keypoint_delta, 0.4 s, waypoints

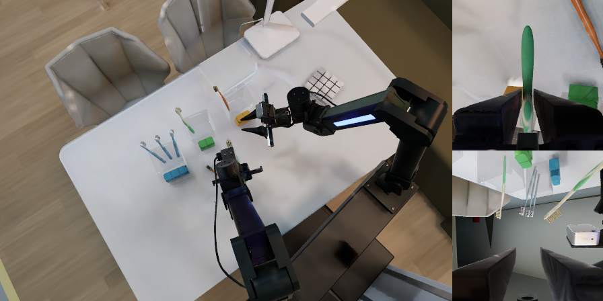R 60 780 253, -94 32 -8, 7 -4 -100, 30. L 47 892 130, 15 85 51, -93 29 -22, 12. Camera 1032, 0 98 21, 100 0 0

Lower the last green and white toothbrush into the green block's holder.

R505485484495494472512493462 L489490494531453557510461541
